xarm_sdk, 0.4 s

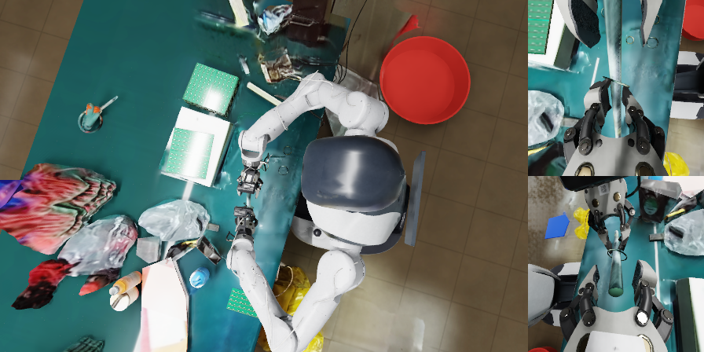R 333 71 199, -6 86 -50, 99 -2 -15, 63. L 326 135 162, 6 -74 -67, -100 -8 0, 18. Camera 263 71 1505, 2 -7 -100, -99 -17 0
right.set_servo_cartesian([333.1, 71.2, 199.3, -163.0, -58.5, 74.1])
right.set_gripper_position(443)
left.set_servo_cartesian([326.5, 135.4, 162.2, -179.8, -48.2, -85.3])
left.set_gripper_position(123)

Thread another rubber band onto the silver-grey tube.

right.set_servo_cartesian([336.5, 34.7, 204.0, -163.3, -58.2, 74.9])
right.set_gripper_position(444)
left.set_servo_cartesian([326.4, 135.6, 162.0, -179.9, -48.2, -85.3])
left.set_gripper_position(0)
